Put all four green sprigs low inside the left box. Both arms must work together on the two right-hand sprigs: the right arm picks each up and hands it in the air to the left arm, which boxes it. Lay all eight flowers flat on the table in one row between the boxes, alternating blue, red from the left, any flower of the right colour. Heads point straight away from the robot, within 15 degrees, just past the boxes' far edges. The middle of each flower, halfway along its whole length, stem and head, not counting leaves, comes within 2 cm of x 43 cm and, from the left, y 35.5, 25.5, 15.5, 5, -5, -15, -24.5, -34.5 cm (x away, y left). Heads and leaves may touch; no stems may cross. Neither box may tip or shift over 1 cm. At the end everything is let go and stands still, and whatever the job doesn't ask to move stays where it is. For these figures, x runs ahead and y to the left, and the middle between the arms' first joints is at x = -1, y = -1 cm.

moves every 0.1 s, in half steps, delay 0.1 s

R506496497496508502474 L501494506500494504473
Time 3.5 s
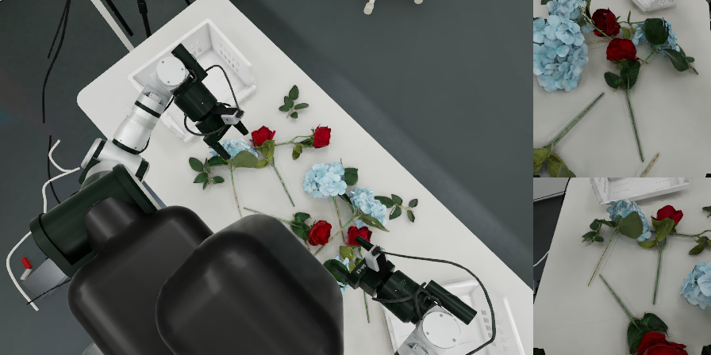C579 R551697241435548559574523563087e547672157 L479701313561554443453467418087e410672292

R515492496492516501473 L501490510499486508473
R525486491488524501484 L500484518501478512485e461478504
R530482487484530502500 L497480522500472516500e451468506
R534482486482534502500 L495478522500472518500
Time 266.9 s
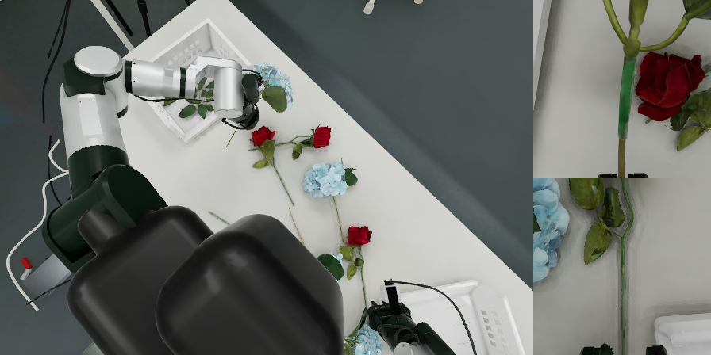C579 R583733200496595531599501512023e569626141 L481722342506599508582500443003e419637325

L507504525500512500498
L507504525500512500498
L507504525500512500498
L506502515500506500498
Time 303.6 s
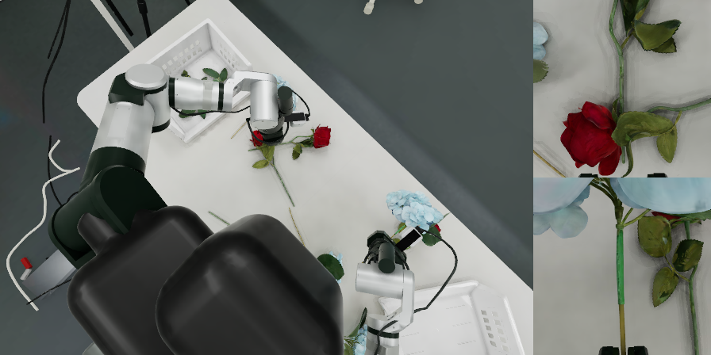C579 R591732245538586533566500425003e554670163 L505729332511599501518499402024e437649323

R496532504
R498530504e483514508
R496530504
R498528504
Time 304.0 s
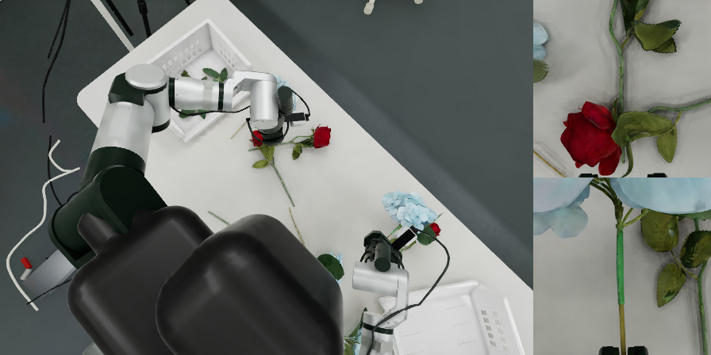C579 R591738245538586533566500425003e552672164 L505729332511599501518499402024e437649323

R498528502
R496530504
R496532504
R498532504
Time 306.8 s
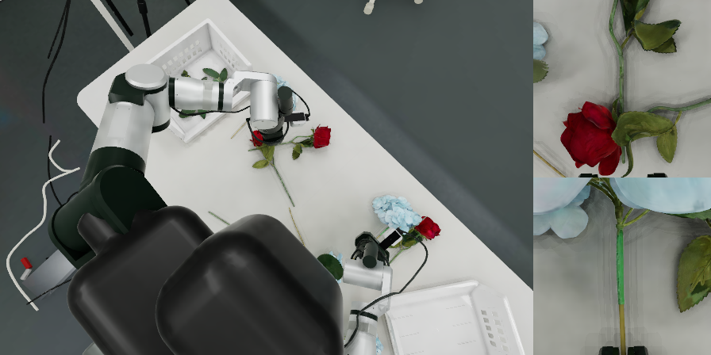C579 R591760244538587533566500425003e546677171 L505729332511599501518499402024e437649323

R499506508
R497504508
R497500508
R497498508
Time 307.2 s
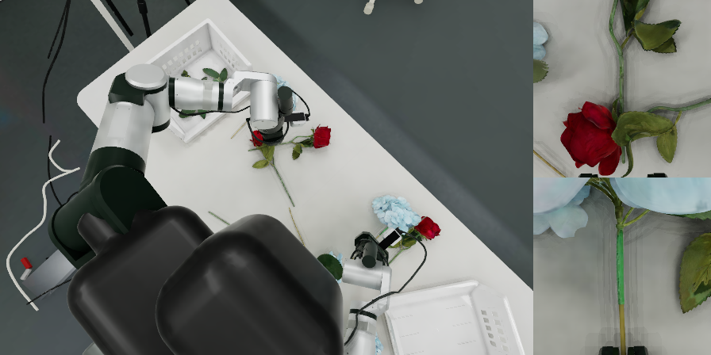C579 R591761244538587533566500425003e546677172 L505729332511599501518499402024e437649323

R497498508502500500522
R497498508502500500522
R499498506502498500516
hold
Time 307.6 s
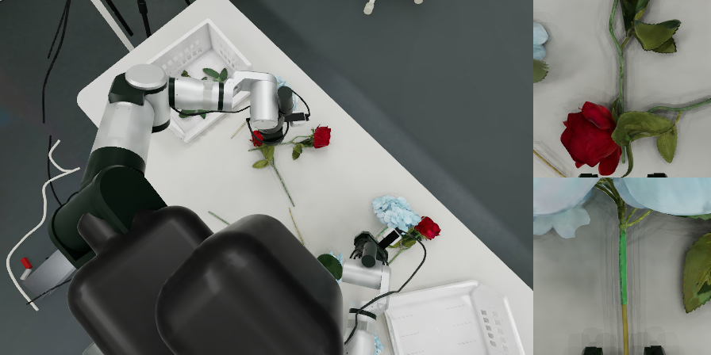C579 R591761245538586533566500425022e546677172 L505729332511599501518499402024e437649323

hold
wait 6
R494490497 L491498509
R491480493 L482494516
R488480484 L478494520
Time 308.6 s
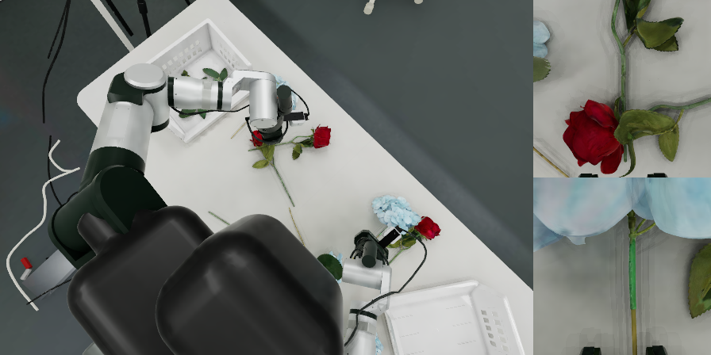C579 R590759246537586535567501426023e546677171 L503728333511599501518499402024e436648323

R490480483 L480494518
R493486487 L486496513
R491490493498498500500 L486494513
R486490496498496500500 L482494514
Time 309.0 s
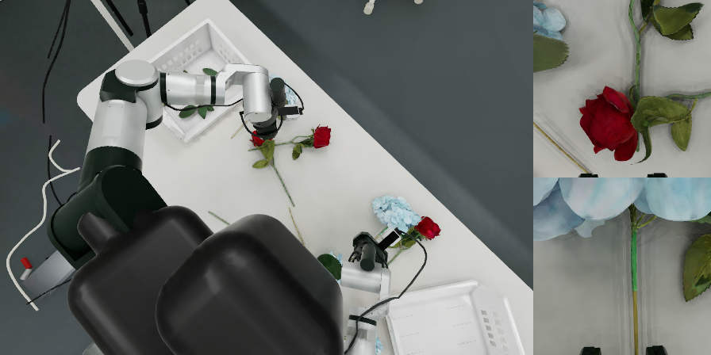C579 R588755245537586535567501426023e546676167 L500727336511599501518499402024e433646324

R482490498498494500500 L480494520
R480492498498492500500 L480494520
R480492498498492500500 L480492520
R480492498500492500500 L478494520
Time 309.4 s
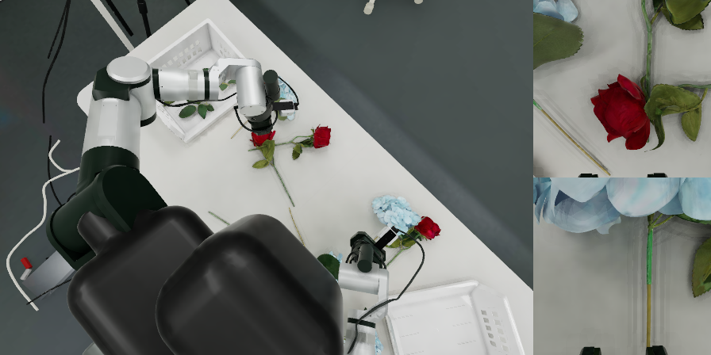C579 R585753246536586537571501429023e546676165 L496726340511599501518499402024e430644325

R480492498500492500500 L480494520
R482494498500494502500 L480494518
R484496502500494502500 L482494518
R484498502498492500500 L480494518
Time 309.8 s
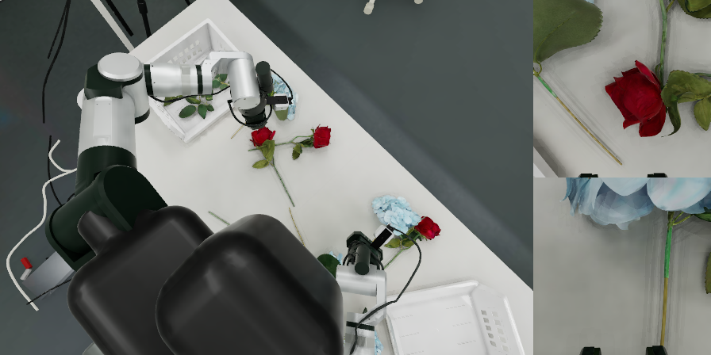C579 R581751246534585540575502433023e546675163 L492725344511599501518499402024e427642325

R482498502498490500500 L478494520
R482498502500490500500 L477494522502500502500
R483498504500492500500 L480494520
R481500506500492500500 L480494520
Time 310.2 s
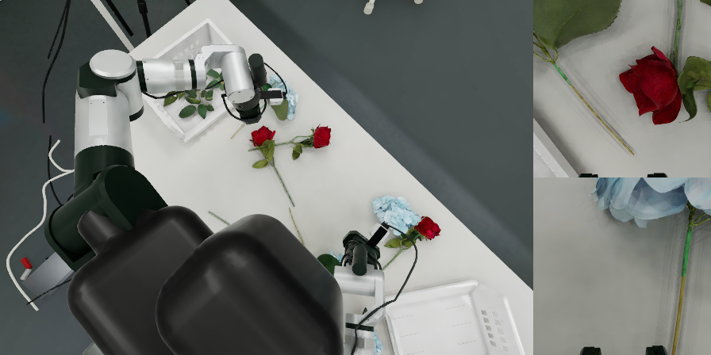C579 R578750248531585542579501439023e547675163 L487723347510599501518499402024e425640325

R481498506500490500500 L478494520
R483498506502490500500 L478494520
R483496506502490500500 L480494520
R481496508502490500500 L480494520e486500496
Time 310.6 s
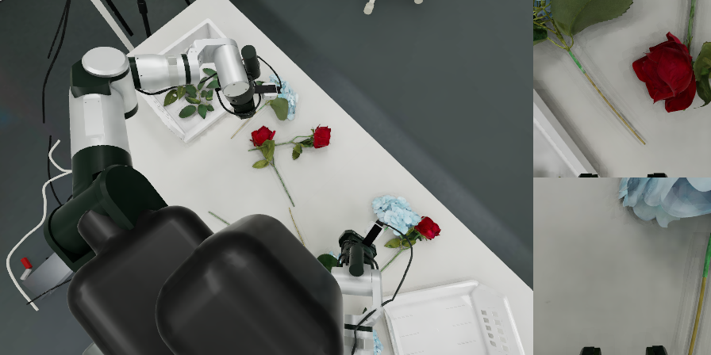C579 R575749249528585545583502444023e547674162 L483722351510600501517500402024e422638325

R481496508502490500500e492504499 L480494520e486500496
R481498508500490500500e492504499 L478494520
R481498508500492500500 L478494520
R481496508502492500500 L477494522
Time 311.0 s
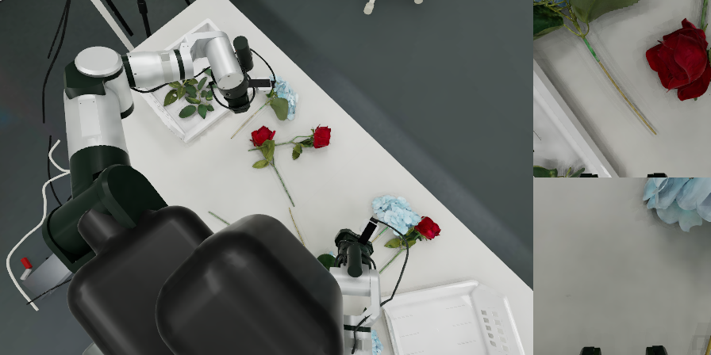C579 R571748251525584547587502451023e547674162 L478721356510600501517500402024e420637325

R481496508502490500500 L478494520
R485498506500492500500 L482494516
R483498508500490500500 L486496513
R476494513502488500500 L486496513
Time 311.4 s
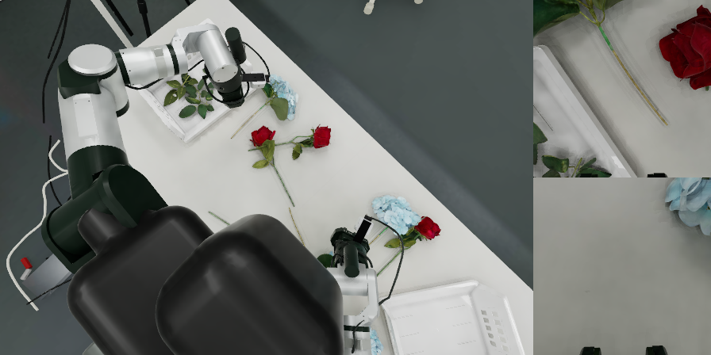C579 R568748252522584549590502456023e547674162 L475720359510600501517500402024e418636325

R474494513502486500500 L484496514
R474494515502486500500 L484494516
R474492513502486500500 L484496514
R483494508502490500500 L491498509
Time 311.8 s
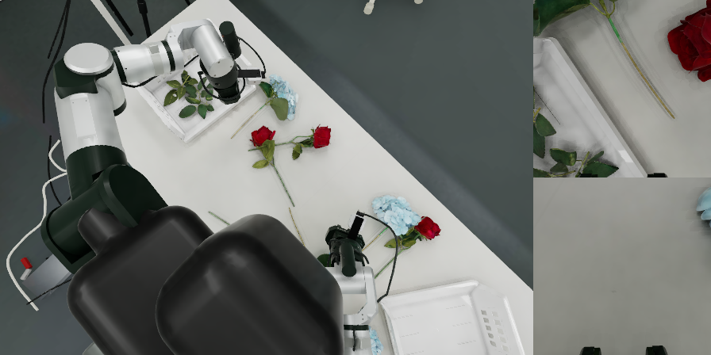C579 R563747255517584552594503466023e548674162 L472719361510600501517500402024e417635325

R485496508502490498500 L498500504
R479496512502488498500
R474494515502486500500
R474492515502484500500
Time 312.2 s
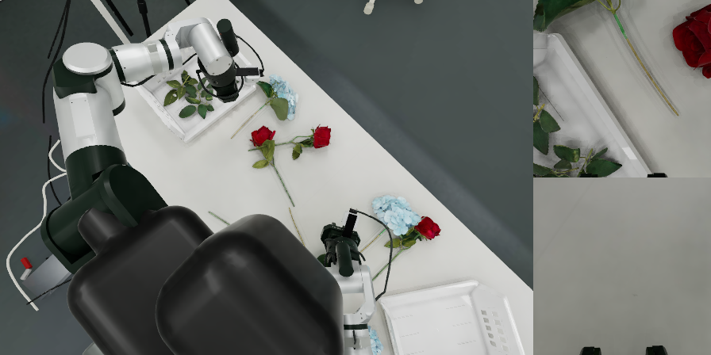C579 R558746257513583555596503474023e549673163 L471719362509600501518500402024e417634325

R474492513502484500500
R483496508502492500500
R485496508502492500500
R479496512502488498500
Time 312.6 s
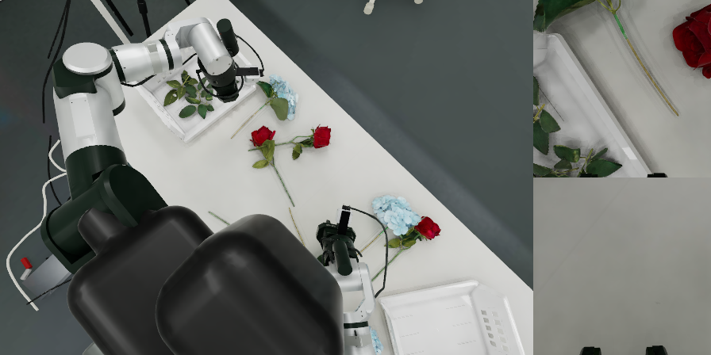C579 R554745260507582557599503483023e551672164 L471719362510600501518500402024e417634325

R474494515502484498500
R474494513502484500500
R474492513502486500500
R485496508500492500500e496504504
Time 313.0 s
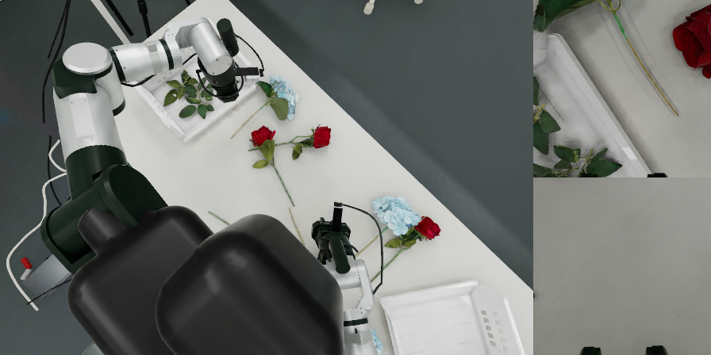C579 R549744262502581558600503493023e552672166 L471719362510600501518500402024e417634325

R483496510500492500500
R479496510500490500500
R473496509500486500500
R472494513502484500500
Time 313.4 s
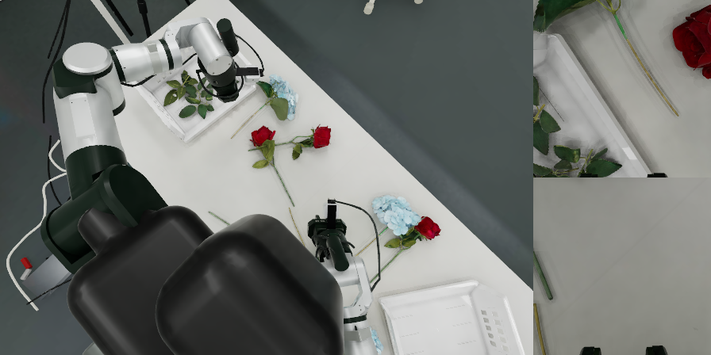C579 R544742265497581559600503502023e553672167 L471719362510600501518500402024e417634325

R474494513502484500500
R487496509502492498500
R487496509502492498500
R477496509502488500500
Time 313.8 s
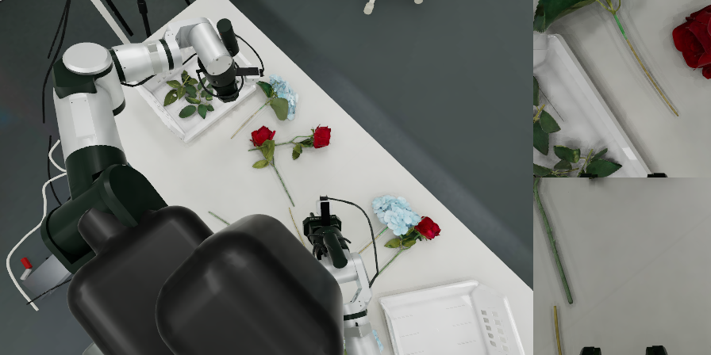C579 R541742266493580560599502510023e554672169 L471719362510600501518500402024e417635325

R472494513502486500500
R474494513502486500500
R476494513502486500500
R483496510500490500500
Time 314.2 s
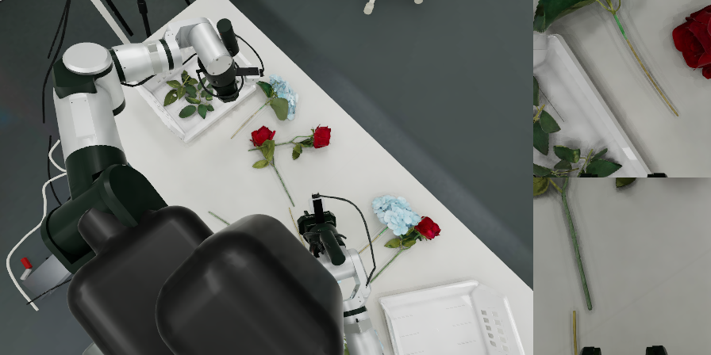C579 R536740269487579560598502520023e556671172 L471719362510600501518500402024e417635325

R485498508500492500500
R483498508500492500500
R483498508500492500500
R485496508502492500500
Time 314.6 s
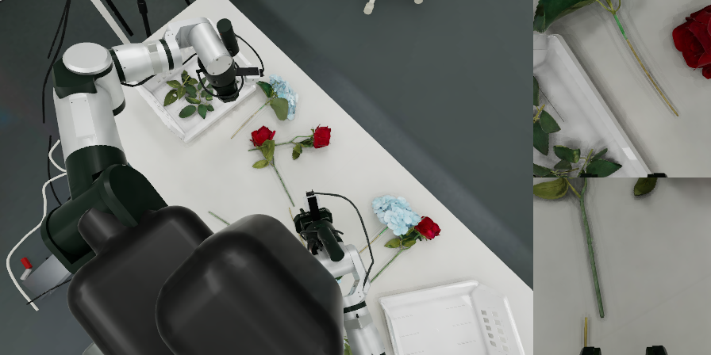C579 R533740271483579559597501526023e557671174 L471719362510600501518500402024e417635325

R487498507502492500500
R487498505500494500500
R489498505500494500500
R489498505500494500500
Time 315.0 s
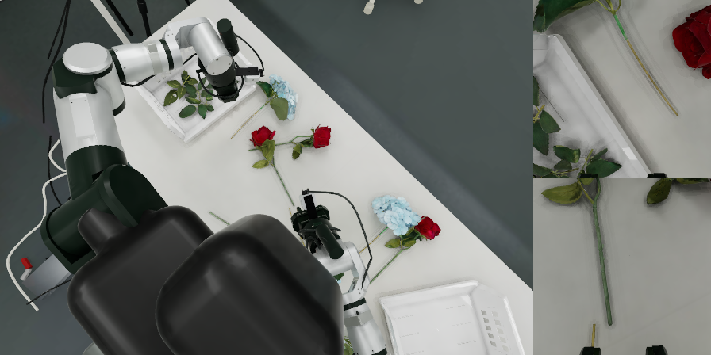C579 R530739272479578559595501532023e558670176 L471719362510600501518500402024e417635325

R491500505500496498500
R491500505500496500500
R494500501
R496500502500496500500
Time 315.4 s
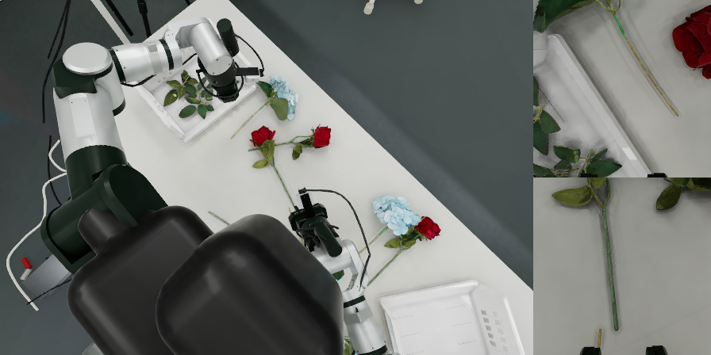C579 R528739273478578558594501534023e558670178 L471719362510600501518500402024e417635325

R494500503
R496498504e494506501
R494498501500498500500
R494500501500496500500
